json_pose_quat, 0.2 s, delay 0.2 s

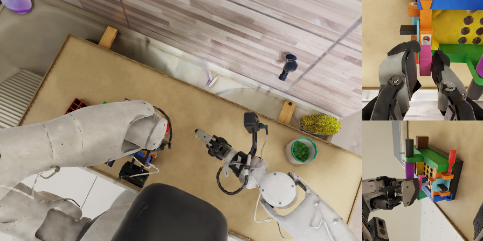R 345 3 177, 28 88 -39, 5 -42 -91, 120. L 277 133 144, 0 0 -100, 3 100 0, 12. Camera 189 1 1060, 19 8 -98, 40 -91 0
{"right": {"position": [0.345, 0.003, 0.177], "rotation": [0.538, -0.831, 0.055, -0.132], "gripper": 0.120}, "left": {"position": [0.277, 0.133, 0.144], "rotation": [0.001, 0.013, 1.000, -0.001], "gripper": 0.012}}

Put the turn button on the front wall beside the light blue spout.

{"right": {"rotation": [0.539, -0.830, 0.054, -0.132]}, "left": {"position": [0.276, 0.133, 0.139], "rotation": [-0.001, 0.013, 1.000, 0.000], "gripper": 0.000}}
